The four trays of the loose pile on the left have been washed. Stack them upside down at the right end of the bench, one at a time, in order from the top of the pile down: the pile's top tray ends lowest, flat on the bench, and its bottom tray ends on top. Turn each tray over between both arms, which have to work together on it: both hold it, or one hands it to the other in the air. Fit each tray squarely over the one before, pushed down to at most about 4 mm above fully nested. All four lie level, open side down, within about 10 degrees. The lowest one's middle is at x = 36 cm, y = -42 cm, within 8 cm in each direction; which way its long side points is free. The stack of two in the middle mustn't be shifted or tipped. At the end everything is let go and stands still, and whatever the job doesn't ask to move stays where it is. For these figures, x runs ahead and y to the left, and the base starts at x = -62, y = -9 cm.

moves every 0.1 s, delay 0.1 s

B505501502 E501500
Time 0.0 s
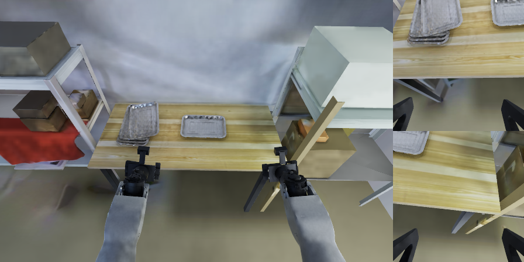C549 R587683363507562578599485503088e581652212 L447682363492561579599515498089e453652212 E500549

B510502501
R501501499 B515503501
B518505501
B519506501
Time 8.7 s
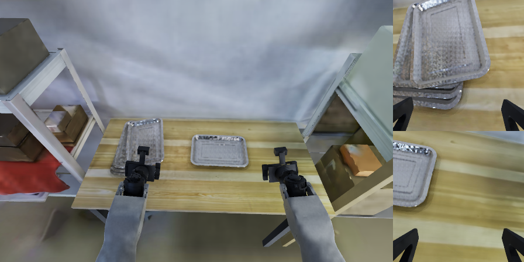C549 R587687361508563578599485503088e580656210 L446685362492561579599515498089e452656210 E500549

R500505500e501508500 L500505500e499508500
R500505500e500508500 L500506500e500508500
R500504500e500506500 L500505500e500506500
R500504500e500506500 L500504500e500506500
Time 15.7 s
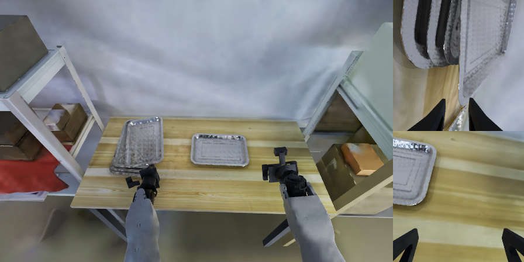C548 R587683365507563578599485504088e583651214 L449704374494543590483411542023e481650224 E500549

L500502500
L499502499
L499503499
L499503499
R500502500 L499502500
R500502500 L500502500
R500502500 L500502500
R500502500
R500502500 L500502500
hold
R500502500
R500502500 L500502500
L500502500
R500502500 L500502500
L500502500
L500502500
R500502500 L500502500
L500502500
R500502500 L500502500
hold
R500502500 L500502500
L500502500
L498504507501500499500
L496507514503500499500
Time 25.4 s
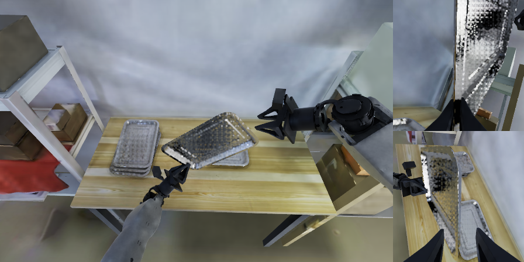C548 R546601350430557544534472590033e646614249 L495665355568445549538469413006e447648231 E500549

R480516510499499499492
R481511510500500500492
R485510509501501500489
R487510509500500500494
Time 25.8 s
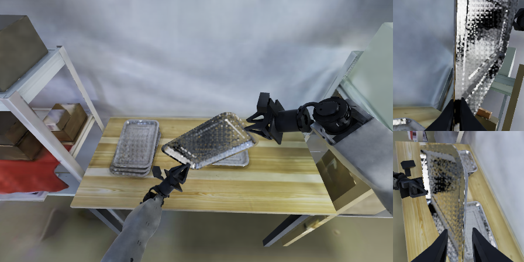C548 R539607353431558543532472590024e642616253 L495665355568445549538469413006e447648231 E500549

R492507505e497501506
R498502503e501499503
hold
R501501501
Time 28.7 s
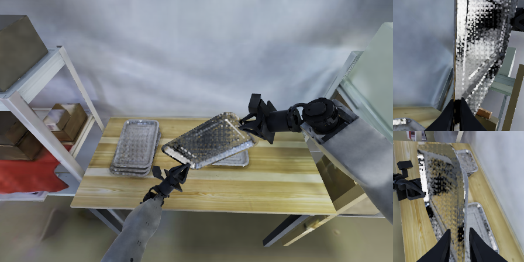C548 R535610355431559543533473590007e639617255 L495665355568445549538469413006e447648231 E500549

R499501500500500500493
R499502500500500500494
R499502500500500500494
R499502500500500500494
L501502500500501500520
L500502500500501500520
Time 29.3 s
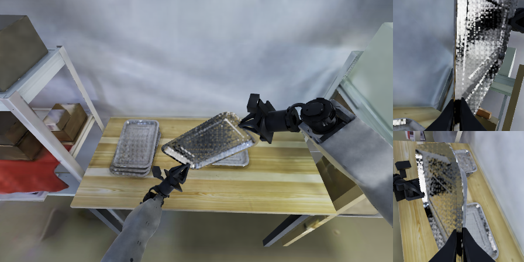C548 R535610356431559543533472590006e639617256 L495665355568445548538469413007e447648231 E500549

L500502501500500500516
L500503502
L500504500
L500503500
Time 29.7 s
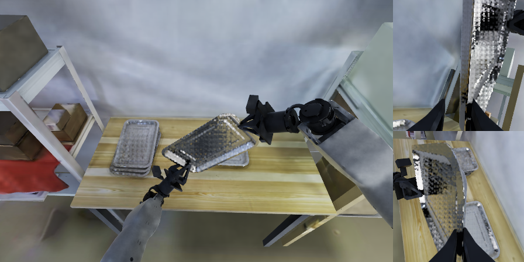C548 R535611355432560543533473590006e639617256 L495665355568444548537470412024e447648232 E500549

L500503500
L489511493
L479519486
R511508500506503500494 L468521488492498502494
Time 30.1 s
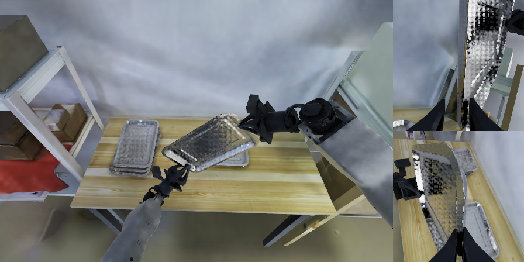C548 R535611356432559543533472590006e639618253 L493666353568443546536471411024e445648229 E500549

R523515501511505500494 L460520493485496504494
R536532499515508499494e522505451 L454516496478495504495
R540543496513509497494 L450513500474494504500
R532535496511507497494e517502458 L470507497484497503500
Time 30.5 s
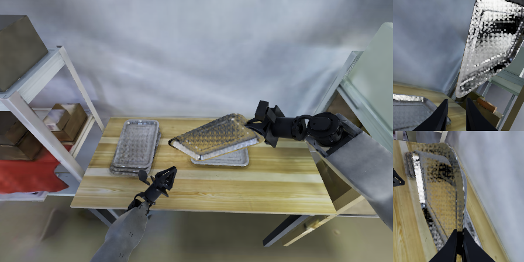C548 R543613358434549557540458582006e643619245 L479672353566460564544452424018e437647222 E500549

R531532496512507497494e514501460 L471509498484496501500
R526526497511506497494 L483508501488496499500e495501486
R530531498512507495494 L478508500484495499500e492499481
R525528497509505496494 L484510499488496500500
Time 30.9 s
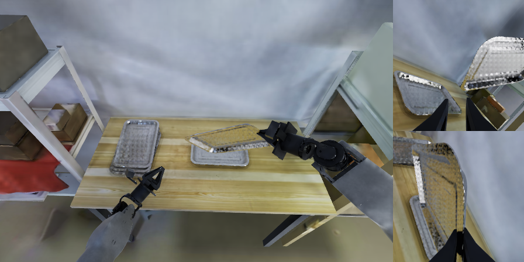C548 R555623358443538573546441567006e648619230 L466675355560478577550435443018e428645213 E500549

R534534499512508494494 L478511499484494498500
R525528498509506495494 L483508501489496498500
R533535498512508493494 L476509502485493497500
R540544498516510490494 L468517506478489496500
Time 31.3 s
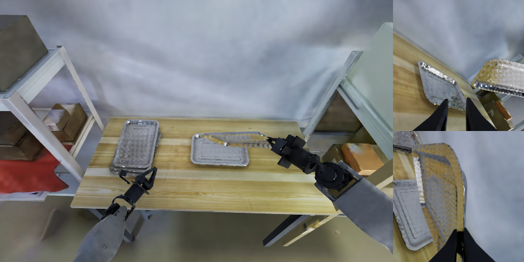C548 R565632358452528583548429551006e649619220 L458678357553493584552424461018e426645208 E500549

R550550500520514488494 L463518506475487494500
R548561497516514486494 L467520507476486492500
R544557497516513485494 L470520508477485491500e519509498
R539552498516513484494 L474521509478484490500
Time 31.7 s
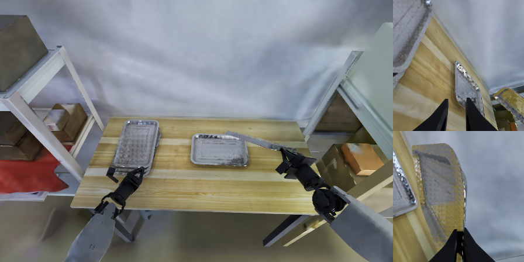C548 R585650359473509596539410520006e647622212 L440686361534521592548412502018e428645206 E500549

R541549500516514483494e476523493 L477523510479483489500
R537547500513513483494 L477523513480482488500
R532545499510512485494 L478521516482482488500
R526537500508510486494 L478521516483482489500
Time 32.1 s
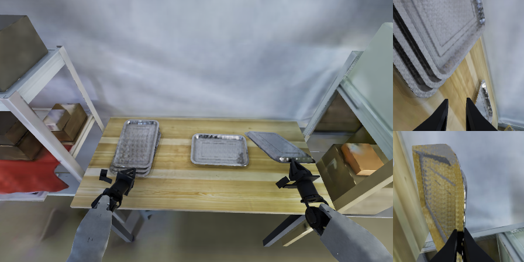C548 R599665359489495599521402498006e640628210 L430695363517542589532412536018e437648210 E500549

R523528502508510487494 L480522516484482489500
R521521504508509488494 L483520515487482490500
R519521503507508489494 L485518515489484490500
R510514501504504493494 L494516516494491494500
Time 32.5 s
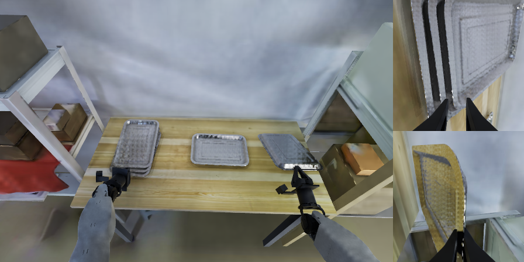C548 R609678360500485599502401485006e633634212 L420704369502561579505421561018e445649222 E500549

R503505501501501497494 L500514517498497498500e510500524
R498499500e495505498 L502509511
R499498501e495505498 L502505504
L502502501
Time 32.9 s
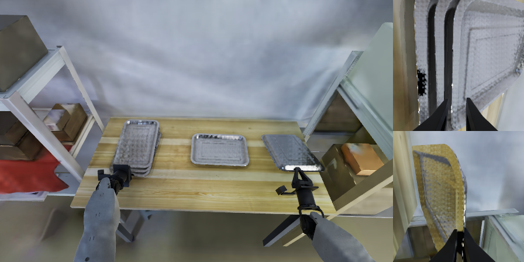C548 R611678361502484599500401484006e630635213 L420706374501563578501422563018e448649229 E500549

R497503497 L501502500
R500502498 L501502499
R503499500 L500503499
L501503499
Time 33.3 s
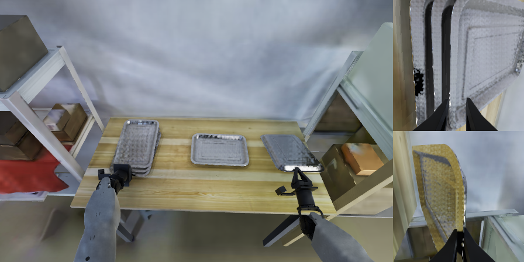C548 R610679360501484599500401484006e630636213 L420706374501563578501422563018e449649229 E500549

L500503500
L500502500
L500502499
L500502500
L500503500
L500502500
L500502500
hold
hold
hold
L500502500
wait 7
R500511501501501500494 L500507504501501500500
R500520501 L500512509502502499500
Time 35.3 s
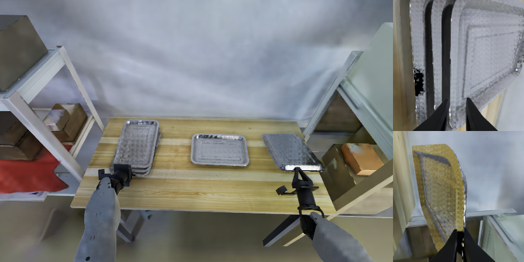C548 R610679360501482598499402483006e629636213 L420707374501562579501421562018e449649230 E500549

R499528502 L500515512
R498528503500500501494 L501511516
R498523503e477514508 L500506518
R499520504e477513507 L500506516
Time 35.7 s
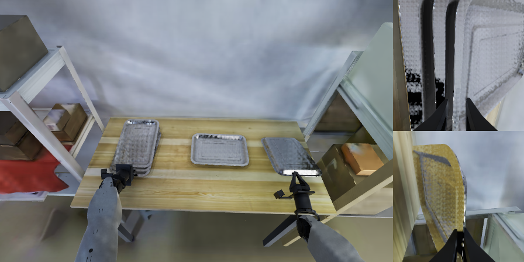C548 R611689360502482598498402482006e623639215 L421712379503561579501421561018e448648235 E500549

R498518503 L500506515
R497519501 L500505515
R498511499499500501528 L500505514
R500503498499501501528 L499504514
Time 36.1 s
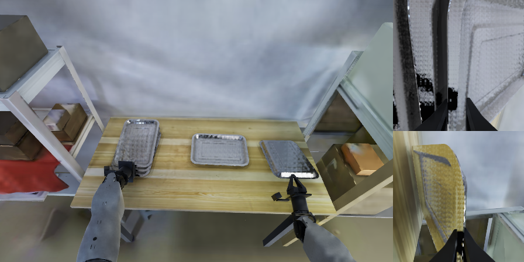C548 R610694360502482598499402482011e619642216 L421714384503561579501421561018e448646241 E500549

R500505498490501501522e504500487 L499503509500500500483
R500512498481500501500e513496482 L499502504499500501483
R499516493479499501500 L499500502500500501493
R501515494479499501500 L498501501500500500493
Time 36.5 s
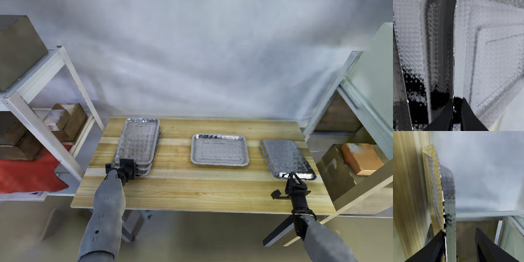C548 R608695360502501600500400501032e621640213 L421715386503561579502421561008e448645245 E500549

R503517496481500501500 L498501500500500500493
R502517497483500500500
R501520498484500500500 L498491500507500500493
R500521498484500501500 L499482501515500499493
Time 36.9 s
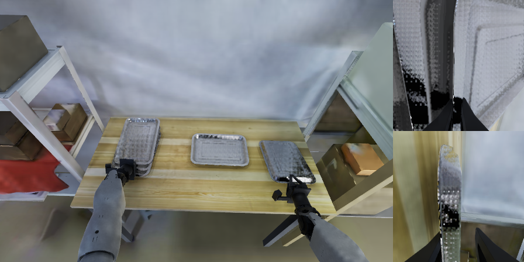C548 R609700359502522597500403522032e627638211 L421714386503560580502420560008e448645244 E500549

R501520499484500501500 L500477499519500499493
R502518500484500501500 L500481496518500499494
R503517501484500501500 L504480495516503502494
R502517500485500501500 L509477495514505504495
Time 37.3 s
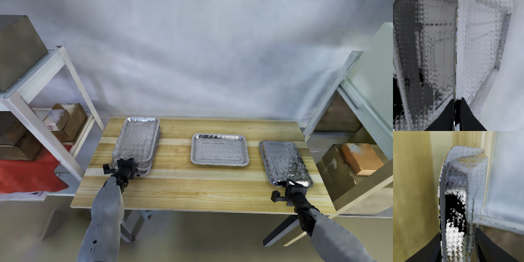C548 R609709358502546589501411546032e630636214 L421706385504539592502408539006e448647237 E500549

R501512496490500500500 L513473495512507508495e498506482
R501509491495500500500 L517470496511509510495e496505482
R501507485 L524466493512512512495
R501507480 L527464490514514513495
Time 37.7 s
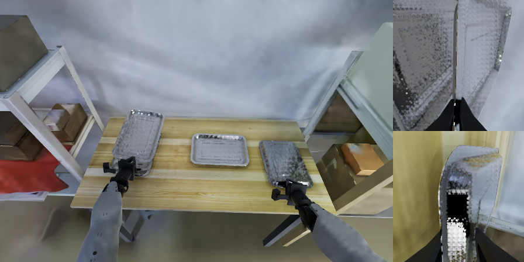C548 R609710357502552585501415552032e632634214 L428696383511527596519405525006e446648229 E500549

R501500477 L527461487517514514495
R501491478 L528463485517514515495
R495473482498499504500 L530464484519513514495
R490462484497497508500 L531462485520513513495
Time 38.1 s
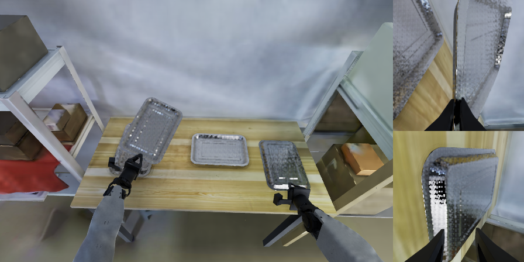C548 R608703351500552585503415552032e637630208 L441683377527510596542409497006e440648221 E500549

R482449487497495512500 L533464484521513511495
R478444489496494513500 L534466483522513511495
R473441490495493514500 L535468483523513509495
R471442491494493515500 L536470483523513508495e500502500
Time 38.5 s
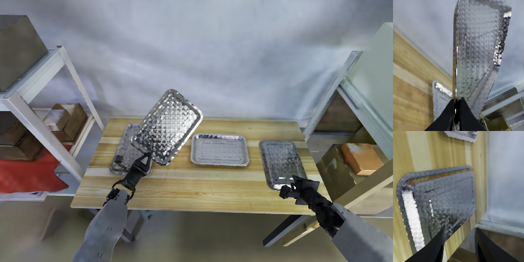C548 R600677348486553584515418555032e645623204 L455671370545489589552423464006e435647218 E500549

R470443492494493515500 L537472482524512506495e506503503
R468444492493493515500 L539475483525511504495
R465444493492493515500 L541478483525511501495
R465444495491493514500 L543482483524511501495
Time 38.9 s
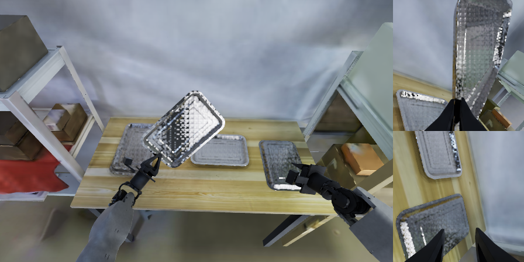C548 R588652346467554577527427563032e650618206 L470662362561466571549445432006e437648220 E500549

R464443498491493514500 L538485486522509499495
R463440500491493514500 L534489488519508498495
R463442502490494513500 L528492490516506497495
R475465502493496508500 L515494496509503498495
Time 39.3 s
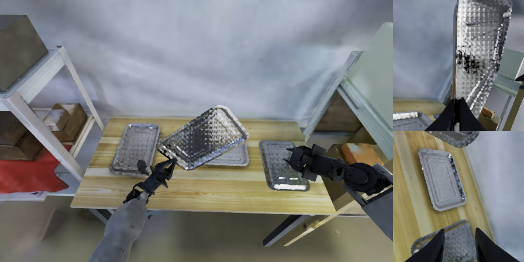C548 R574629345451556567534442574032e651618214 L485659355569449552539465415006e442648225 E500549

R476466503494496508500 L514496496508502498495
R479480499493496507500 L509496498506501498495
R475475501492495508500 L505497500503501499495
R478476501493496506500 L502496502
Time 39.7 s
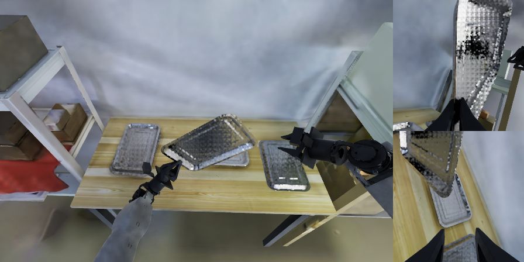C548 R567619346444556561536450579032e650619223 L488659354569446547537470412006e445649227 E500549

R468463503490495509500 L501496501
R459456504487494510500 L501496501
R450449505485492512500e475504566 L501496501
R456465509489494509500e476505554 L500497501
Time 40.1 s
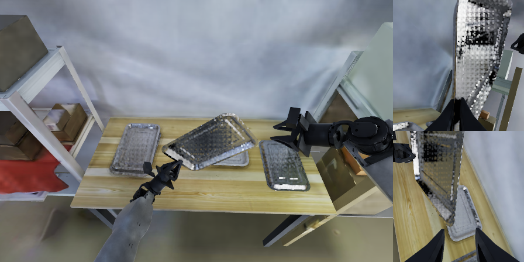C548 R557607347437557552536462585032e646620235 L488658354569446547537470412006e445649227 E500549

R462484512493495506500e478506542
R474495508496496504500e485505525
R490500502498498502500
R499505498
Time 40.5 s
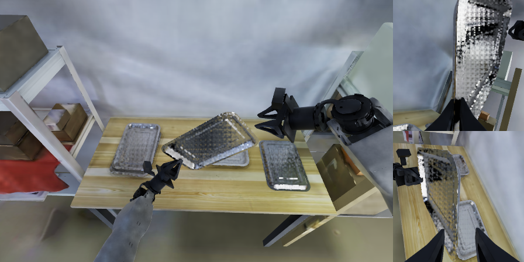C548 R546600350431556546535470589032e639621248 L488657354569445547537471412006e445649228 E500549

R500506497
R499507497497499500500
R499507497497499500500
R499505498
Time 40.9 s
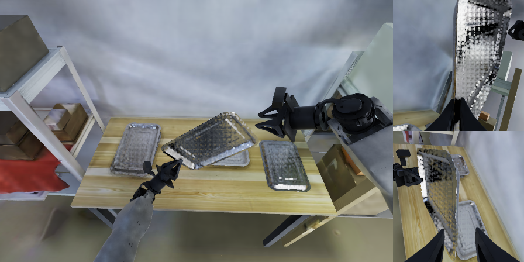C548 R546600350431556546535470589032e639621248 L488657354569445547537471412006e445649228 E500549

R499504499 L500502500
R500503499
R500502500 L500502500
R500502500 L500502500
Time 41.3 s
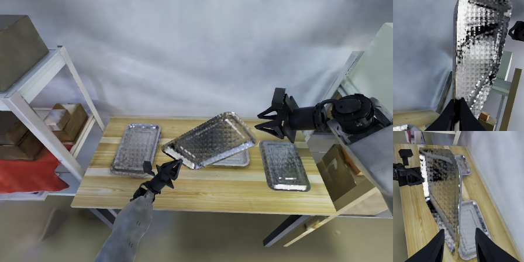C548 R546601350431557545534471589032e639621248 L488657354569445547537471412006e445649228 E500549

L500502500
R500502500 L500502500
hold
L500502500
R500502500
R500502500
L500502500
L500502500
L500502500
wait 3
L500502500
L500502500
R492509504500499500500
R483517508499498500500
R481518510499499501493
R482512511500500501493 L500502500
R486510510500500501489 L500502500
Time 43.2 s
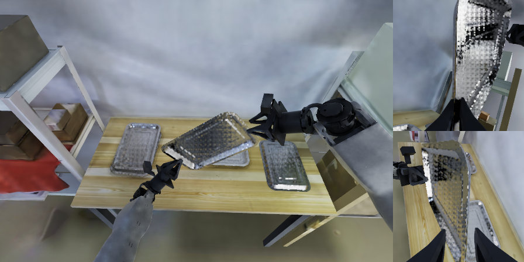C548 R540608352430558542533475591025e635623250 L488657354569445547537471412006e445649228 E500549

R488508510501500500494
R493504507
R497500504 L500502500
R499499502
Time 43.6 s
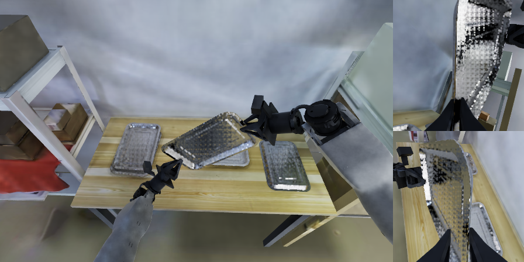C548 R537610354430558541532475591019e633624252 L488657354569445547537471412006e445649228 E500549

hold
hold
hold
hold
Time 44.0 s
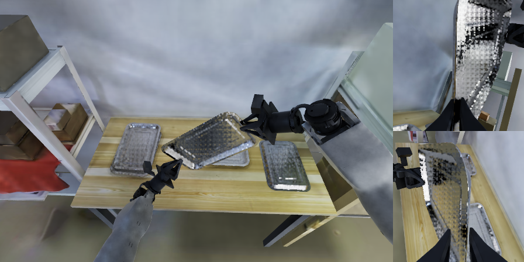C548 R537610354430558542533474591019e632624252 L488657354569445547537471412006e445649228 E500549

hold
hold
hold
hold
hold
L500502500
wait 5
R500502500
hold
R500502500
R500502500
R500502500
hold
R500502500
R497504503
R494507506
R494506504500500500480
R497503501499500500480
R499502499499499500492
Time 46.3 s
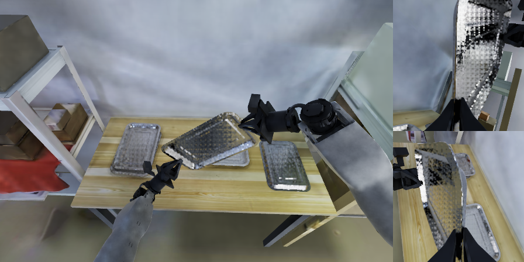C548 R536611357431558543534473590007e631625253 L488657355569445547537471412006e445649228 E500549

R499502498499499501493
R500502498500499500493 L499502500
R499503498 L500502499500500500520
R499502498 L500502499500500500520
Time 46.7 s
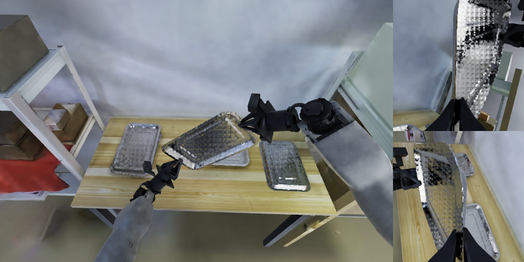C548 R536611357431558543533473590007e631625253 L488657354569445547536471412008e445649228 E500549

R500502498 L499502500500500500517
R499502498 L499505500
R499501498 L499504500
R498501499 L499503500
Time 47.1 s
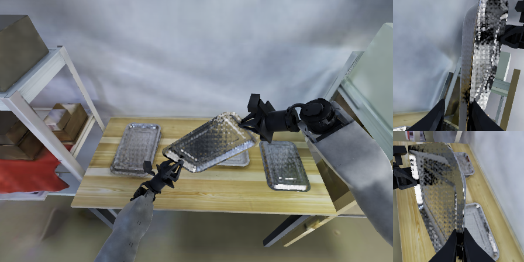C548 R536611357431558543533473590006e631625253 L489656354569444546536471411025e445649227 E500549

R499501499 L500504500
L490511494
R499502499 L480519487
R510508500505503501494 L470522489494498502494
R523514502511506501494 L464524493487496504494
R535528500516509499494 L458521497479495505494
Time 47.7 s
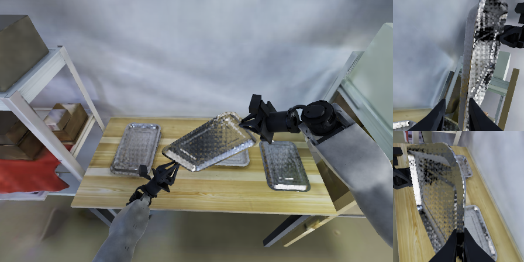C548 R538610357430552548536467587006e632626248 L480662352568449552539465415019e441648223 E500549

R538537499515511497494 L459516498476496506500
R531529500512509497494e511506458 L477509496486498504500
R532528500514509497494e511504459 L477510497485497502500
R527522501513507497494 L487508500489497500500
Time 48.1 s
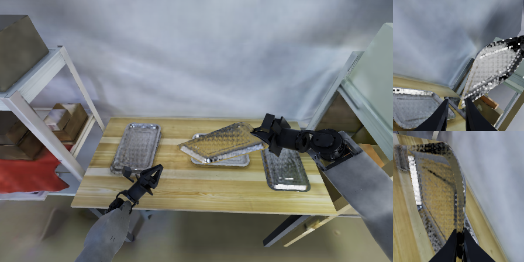C548 R550621357437543564544451576006e635629232 L465667354566469569547445430018e431646214 E500549

R532526501514509496494 L482510498485497501500
R526524500511507496494 L485511498489497501500
R534529501514509494494 L478512499485495500500e496500484
R525523501510507495494 L487509500490496499500e501502490
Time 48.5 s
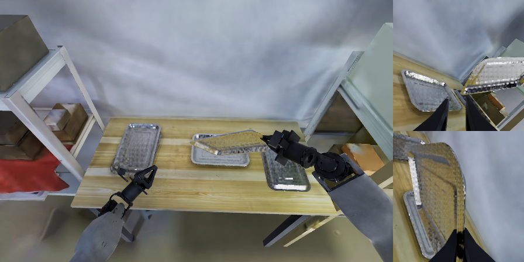C548 R559628357444535575547439563006e638630221 L460670354563481576550435443018e428645209 E500549

R535529502514510493494 L483511500486494498500
R540537502518512490494 L479519502479492497500
R550545502522515488494 L472522503475489496500
R548556499518514486494 L470521505477488495500
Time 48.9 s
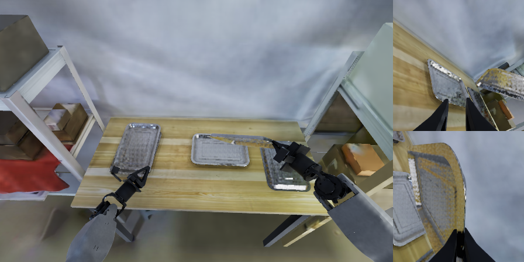C548 R576640359462518591546418536006e637630210 L448677356550504586553420473018e429645205 E500549

R544552499517514485494 L475521506477487494500
R542547500517515484494 L479523507478486493500
R542543501518515483494 L481522507479486492500
R538542501515514483494 L481524509480485491500e534512512
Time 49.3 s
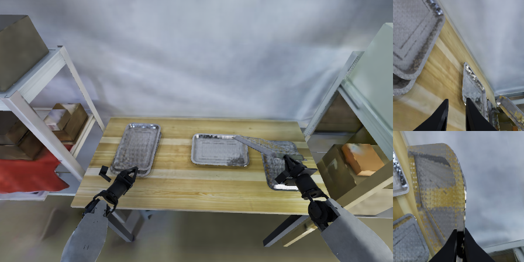C548 R593659358482501598530405506006e633633203 L435687358533531589548413512018e434647206 E500549

R533540501511513484494 L481522512481484490500e537512519
R527530503510511485494 L483522515483482490500
R524521505510510487494 L486524515483483490500
R520518505509509488494 L487524514484483490500
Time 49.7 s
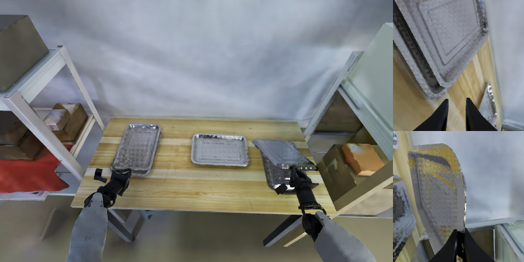C548 R604674358496492600510401492006e626637205 L426697362516552584529416546018e446650214 E500549

R518517504508508488494 L486521515486483491500
R510509503505504493494 L488519515488484492500
R503500503504501497494 L490519514490486493500
R499493503504500498494 L496515515495492496500
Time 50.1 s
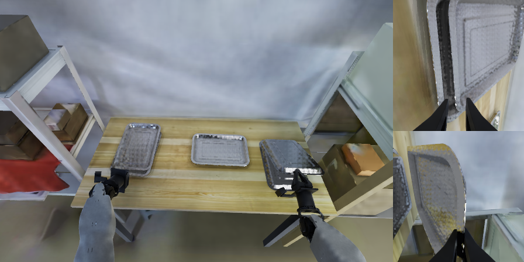C548 R609680358503488599501401488006e623640207 L419705367504566575507425566018e453650224 E500549

R500493503503500498494 L501514516499498498500
R499494502503500498494 L501509510
R499495502503500498494 L501505504
R499495502
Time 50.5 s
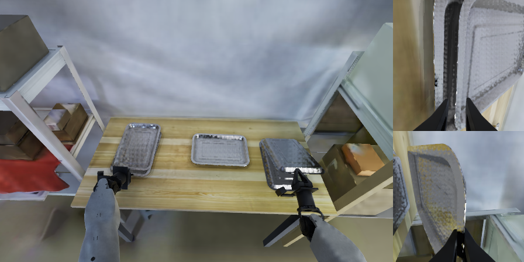C548 R609679359502485599500401485006e623640208 L420709370505567574504426567018e455650230 E500549

hold
hold
hold
hold
